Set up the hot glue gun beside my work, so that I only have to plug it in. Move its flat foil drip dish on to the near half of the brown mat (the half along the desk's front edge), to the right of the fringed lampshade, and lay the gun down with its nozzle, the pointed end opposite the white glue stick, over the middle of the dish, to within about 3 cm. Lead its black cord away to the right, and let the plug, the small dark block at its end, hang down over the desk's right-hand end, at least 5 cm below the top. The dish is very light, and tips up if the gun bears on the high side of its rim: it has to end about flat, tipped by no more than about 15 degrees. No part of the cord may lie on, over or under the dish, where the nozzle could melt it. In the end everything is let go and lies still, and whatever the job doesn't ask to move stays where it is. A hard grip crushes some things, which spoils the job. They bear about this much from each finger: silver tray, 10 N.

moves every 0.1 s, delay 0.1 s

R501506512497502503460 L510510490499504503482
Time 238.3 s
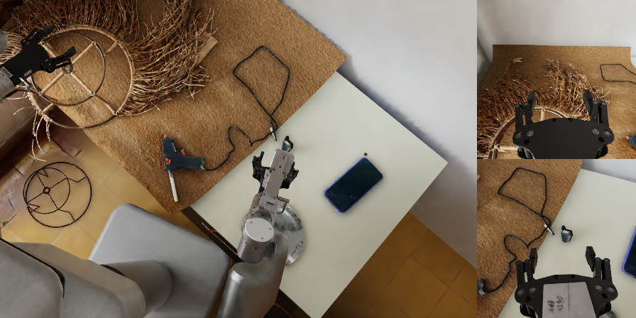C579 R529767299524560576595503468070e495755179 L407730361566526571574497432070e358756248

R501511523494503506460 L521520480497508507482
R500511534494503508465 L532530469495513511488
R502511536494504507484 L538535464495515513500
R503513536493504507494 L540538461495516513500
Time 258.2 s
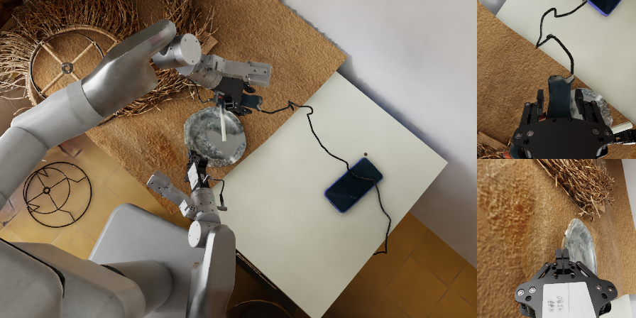C579 R475787309476549584549432554002e483756174 L512754332556582491485499401046e406714303

hold
R499498502500501501500e499500501
R497494507502502503500e500501503
R494487514504504506500e501502506
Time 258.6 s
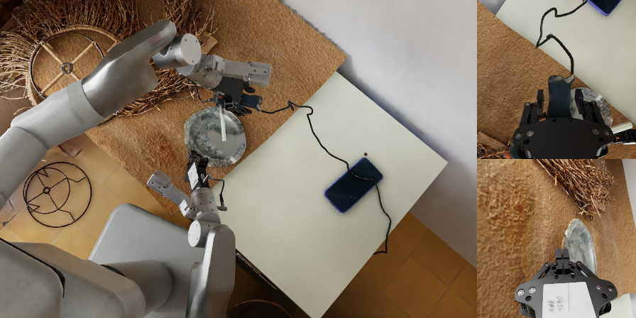C579 R474786310477549584550432553002e483756174 L512754332556583491485499401046e406714303

R492483520506506508500e501502510
R490479524507508510500e502503513
R490478526507510511500e503503515
R490478526507511512500e503503518
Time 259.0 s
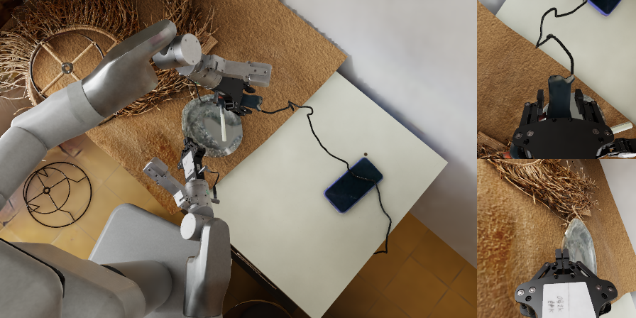C579 R472779318481539590564435541002e484757178 L512754332556583491485499401046e406714303

R491481525505512512500e504503520
R492487523503513511500e504503522
R492491521502513509500e505502523
R491497516499513508500e505501524
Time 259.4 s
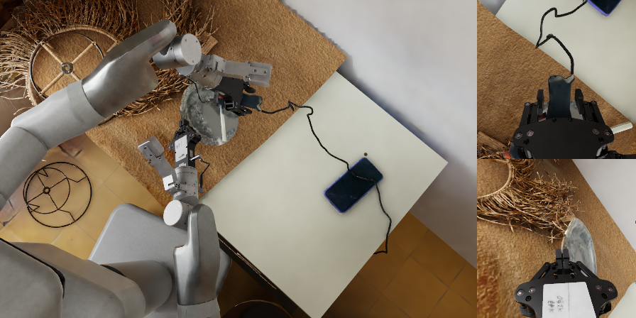C579 R471773327494531595580445523002e486758186 L512754332556583491485499401046e406714303

R492503512497513505500e505500525
R492507507495512502500e505500525
R492511503493511499500e505499525
R492511499493510496500e505498525
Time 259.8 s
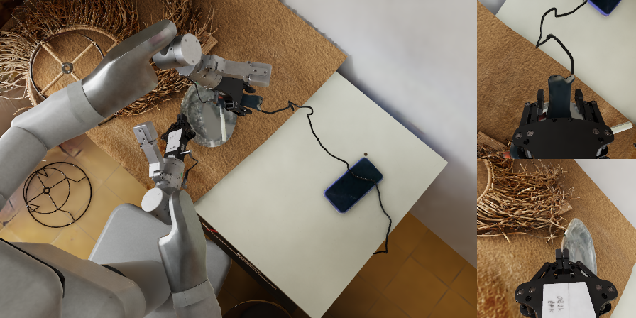C579 R469776331511537592587451509002e489758195 L512754332556583491485499401046e406714303

R493512496492508494500e505497523
R494511493492506491500e505497522
R496508492493505489500e505496520
R497506492493503489500e504496518
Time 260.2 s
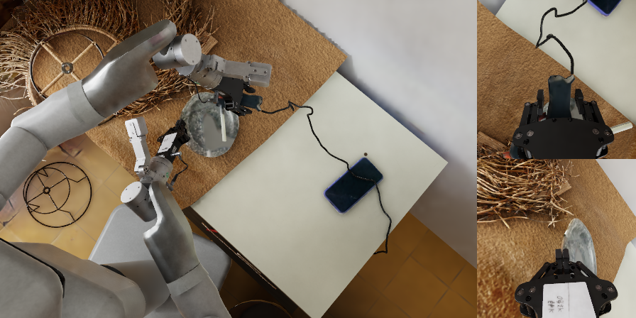C579 R468782328527545585582443504002e491757204 L512754332556583491485499401046e406714303

R498503493494502489500e503496516
R499501494496501489500e503496514
R498500496497500490500e502497512
R499499497497500493500e501498509
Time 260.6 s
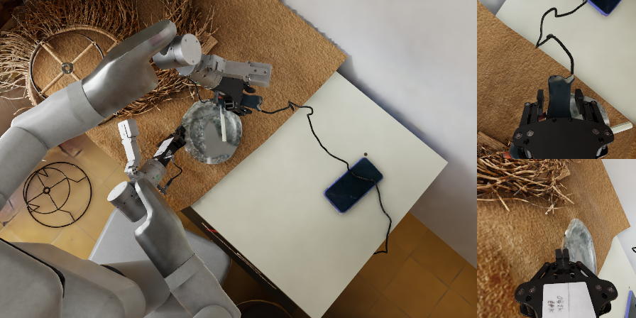C579 R469783324537547580573432507002e492756210 L512754332556583491485499401046e406714303

R499498499499500496500e500499506
R499498501e500499503
hold
hold
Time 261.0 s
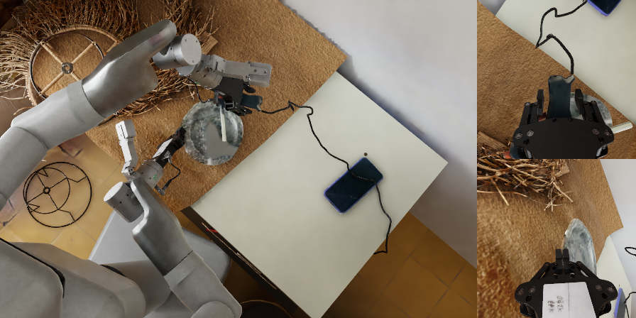C579 R469783323540547579569428508002e492755212 L512754332556583491485499401046e406714303

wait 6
R500510501500502500500
R499520502500504500500
R499526501499504500500
R500524500499503500500
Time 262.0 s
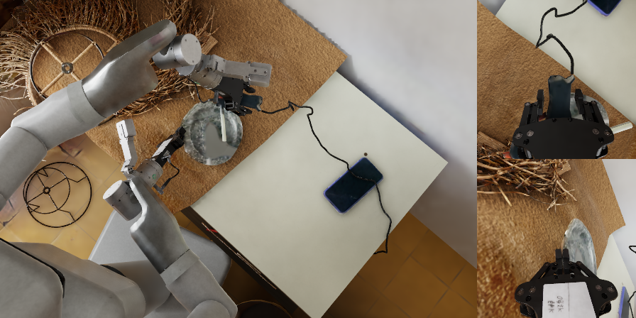C579 R468788324542546578569428505002e490756212 L512754332556583491485499401046e406714303

R501519500
R501516499
R500509499e504498504
R500505498e505498503
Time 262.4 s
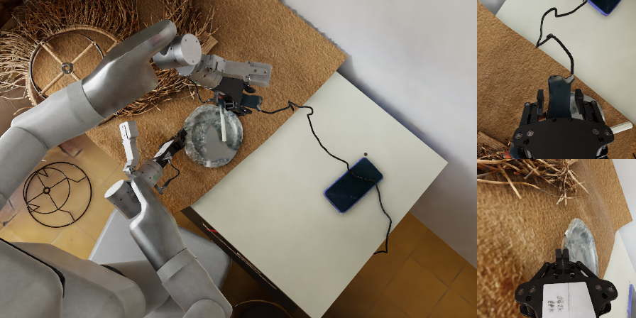C579 R468794325544547577569428504002e487756213 L512754332556583491485499401046e406714303

R501500500
hold
hold
hold
R501500500500500500511
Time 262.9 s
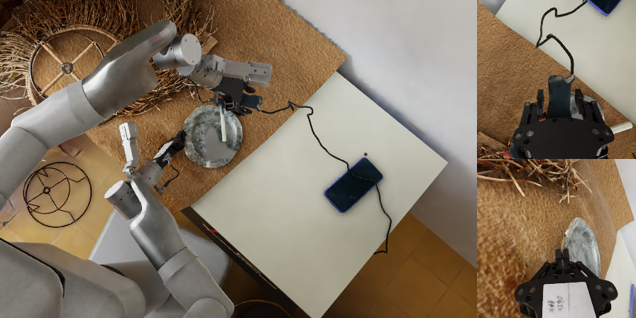C579 R468795324544547577569428504002e488755214 L512754332556583491485499401046e406714303

R501500500500500500511
R500500500500500500508
hold
hold
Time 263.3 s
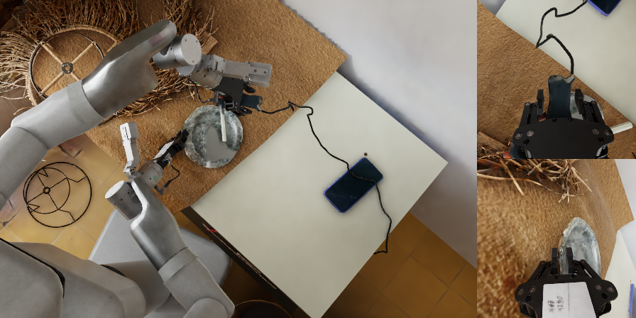C579 R468795324544547577569428505012e488756213 L512754332556583491485499401046e406714303

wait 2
R495493493
R491487485
R493476480500496501500
R497468480499493501500
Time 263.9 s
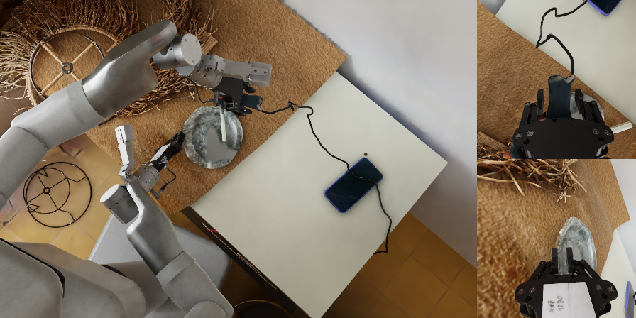C579 R466791321543547577569428505012e490756211 L512754332556583491485499401046e406714303

R512466475500488500500 Le495494505
R522468468501483500500 Le495493506
R540480459501481499500 L498501504
R546489455501479499500e598430460
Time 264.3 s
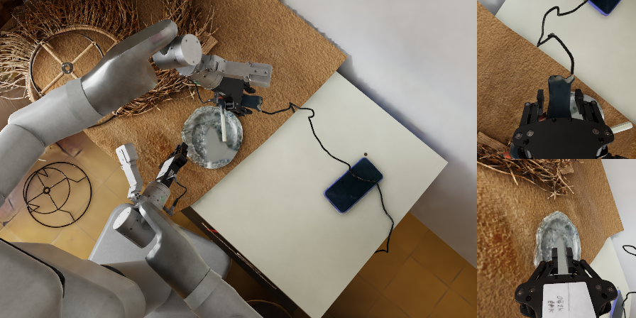C579 R471779310526547584568429519012e510748201 L512754332555583491485499401046e405713304

R552496451499479498500e586413452
R553496451499480497500
R554496450500480497500
R554499449499481497500 Le495494505
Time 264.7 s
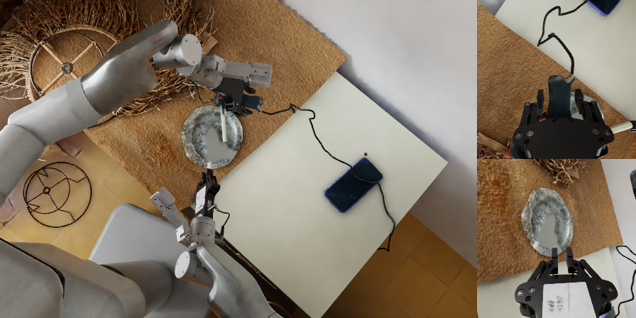C579 R488776291498546589559429538012e539717182 L512754332556583491485499401046e405713304

R556499449499481497500 L496508491500502500490e489502504
R557500450499481498500 L491518482501504500490
R553501457498485497500 L490527470500505500490
R545501465499488497500 L489531465499506500490
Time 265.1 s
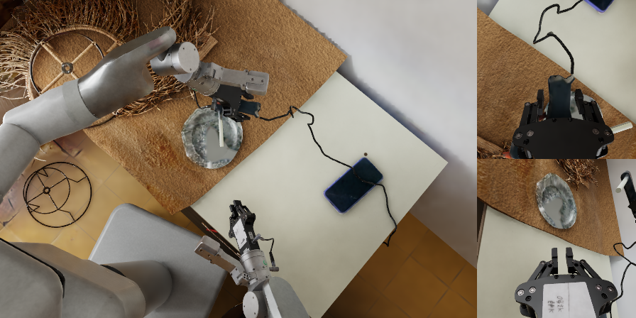C579 R505775272472546584545429554012e541689163 L510758327556582490482500402046e401715304

R524500482500493498500 L490531463499506500490
R514502494 L490531464499506500490
L489531463499506500490
L489531464499506500490
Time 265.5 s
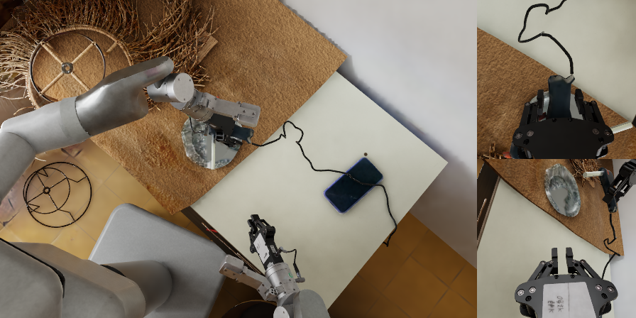C579 R514775265466547581539428558012e540684160 L506769315555582486474500403046e395724302

L489531463499507500490
L489531463499507500490
L490529465499506500490
L490526467499505500490
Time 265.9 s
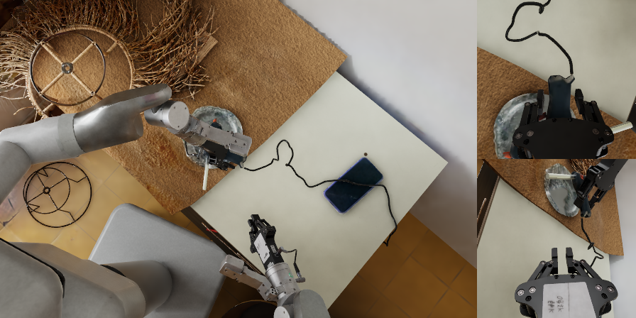C579 R514775265466547581538428558012e540684160 L502781302554582481466501406046e390731298

L494515480498503500490
L497506490
L500501497
L500501497
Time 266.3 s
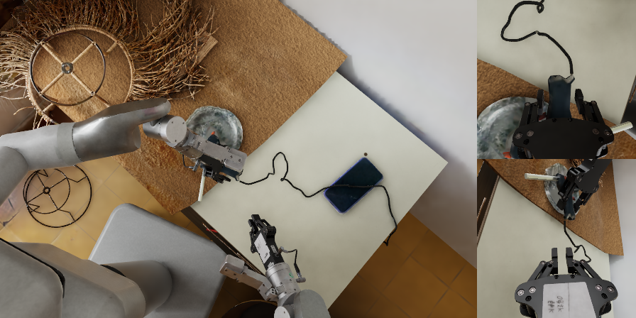C579 R514775265466547581538428558012e540684160 L500786296553582479462501407046e388735296

L500501496
L500500496
L500500498
hold
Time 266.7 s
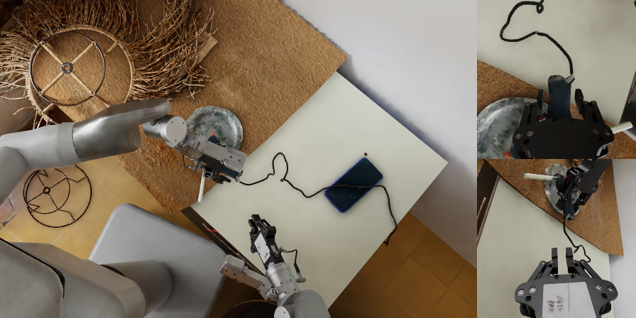C579 R514775265466547581538428558012e540684160 L500786296553582478462500407046e387735296

hold
hold
hold
L503510504501495501490
L506520507501490501490
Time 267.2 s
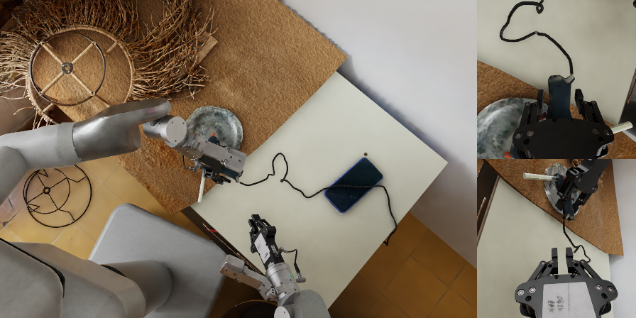C579 R514775265466547581538428558012e540684160 L500786296553582479464500407046e388735295

L506524504499491501490
L504522502498494500490
L503517502499497500490
L501514500
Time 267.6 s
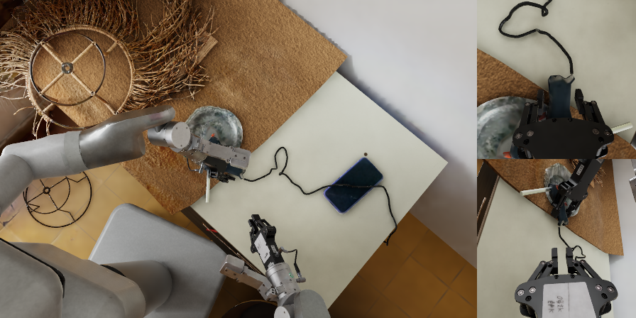C579 R514775265466547581538428558012e540684160 L502794298554582485473500404046e389739291

L501507499
L500504498
L500502498
hold
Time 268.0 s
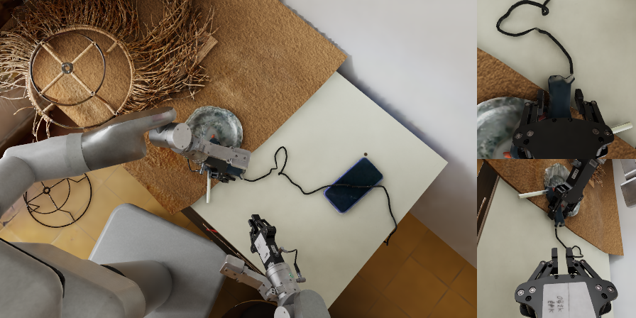C579 R514775265466547581538428558012e540684160 L502797298554582485474499403046e390739290

hold
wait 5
L500500500500500500514
L500500500500500500513
L500500500500500500512
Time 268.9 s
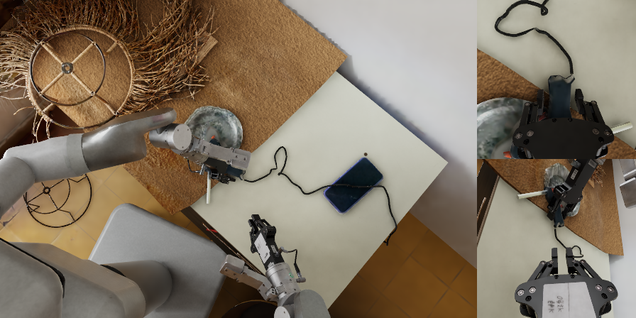C579 R514775265466547581538428558012e540684160 L502797298554582485474499403051e390740290

hold
hold
hold
hold
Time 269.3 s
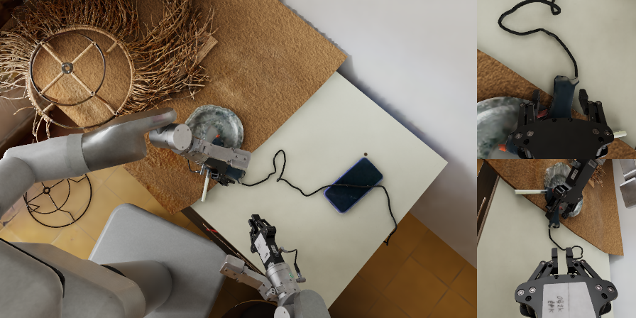C579 R514775265466547581538428558012e540684160 L502797298554582485474499403058e389739290

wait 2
L499488501
L498477501
L487465505
L474461508
L461461513
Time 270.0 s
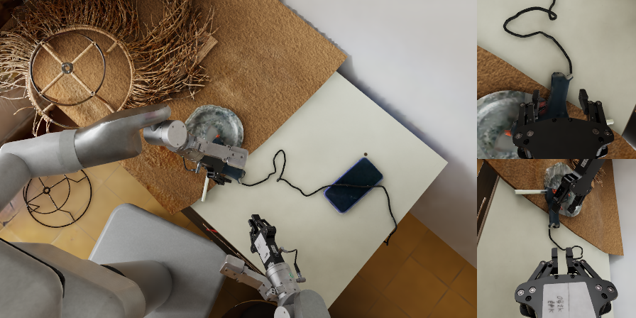C579 R514775265466547581538428558012e540684160 L499788298554583484474499404058e385738293

L454462514
L450464515
L449464514
L457469512
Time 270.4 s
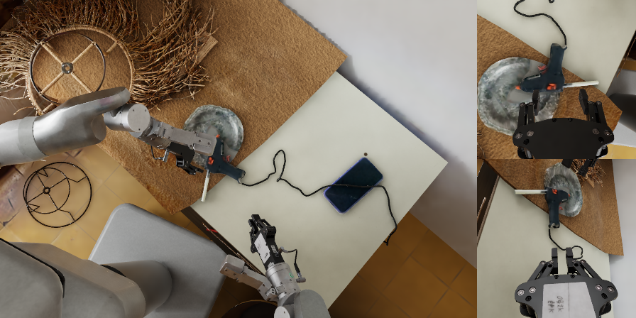C579 R514775265466547581538428558012e540684160 L480774302554583484473499404058e370733298

L466475511
L482486506
L494494504
hold
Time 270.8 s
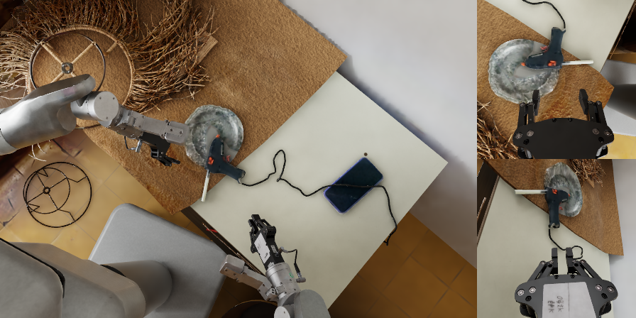C579 R514775265466547581538428558012e540684160 L469766306554583485474500403058e359728299

hold
hold
hold
hold
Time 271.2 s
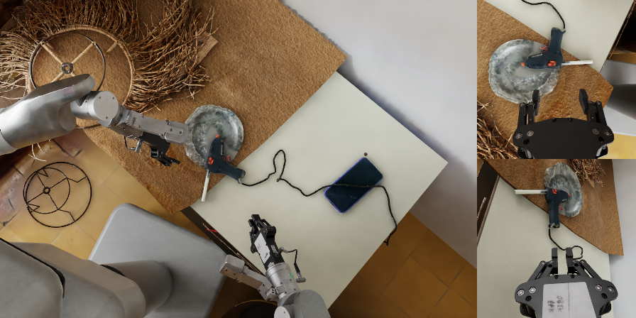C579 R514775265466547581538428558012e540684160 L469766306554583485474500403058e359728299

hold
hold
hold
hold
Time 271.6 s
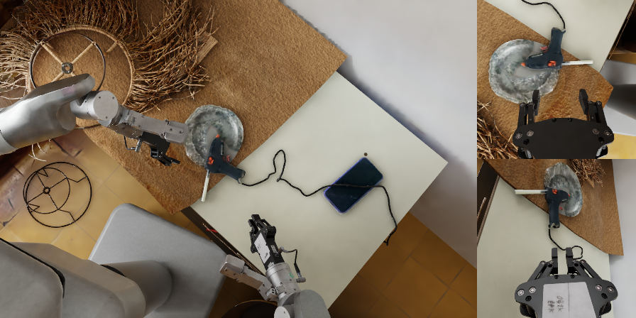C579 R514775265466547581538428558012e540684160 L469766306554582485474499403058e359728299

hold
hold
hold
hold
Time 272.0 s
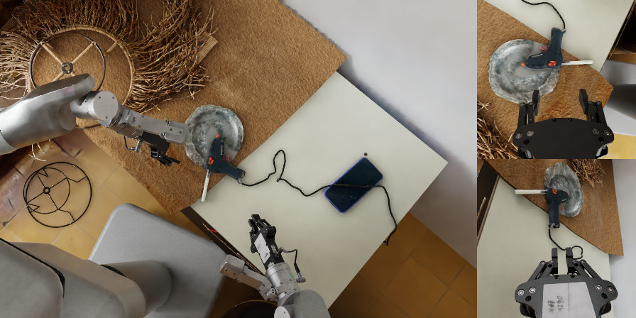C579 R514775265466547581538428558012e540684160 L469766306554582485474499403058e359728299

done
